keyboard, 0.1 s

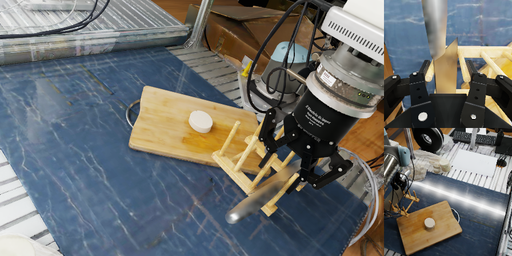R 239 306 297, 0 100 0, -65 0 76, 55. Camera 449, 18 63 76, 96 -28 0

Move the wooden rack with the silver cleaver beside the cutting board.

> d21 f1 s12 x40
